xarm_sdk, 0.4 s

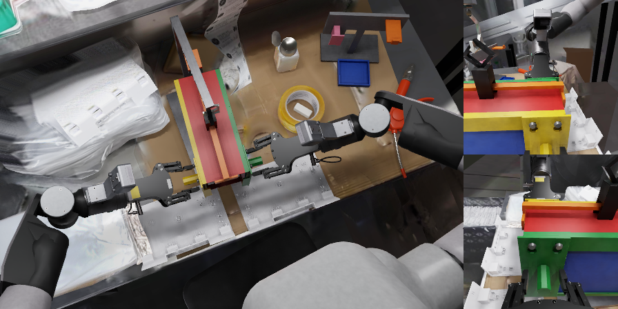R 329 -94 136, 24 91 -35, 97 -24 5, 42. L 364 49 137, -20 -92 -33, -97 23 -5, 41. Camera 135 75 1077, 24 -13 -96, -49 -87 0
right.set_servo_cartesian([328.7, -93.5, 136.0, 172.1, -69.4, 83.6])
right.set_gripper_position(513)
left.set_servo_cartesian([364.0, 49.1, 136.5, -171.0, -70.5, -111.7])
left.set_gripper_position(499)

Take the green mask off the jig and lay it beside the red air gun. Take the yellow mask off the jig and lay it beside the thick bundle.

right.set_servo_cartesian([328.7, -93.6, 135.9, 172.2, -69.4, 83.5])
right.set_gripper_position(0)
left.set_servo_cartesian([363.8, 49.2, 135.7, -171.2, -70.5, -111.4])
left.set_gripper_position(0)
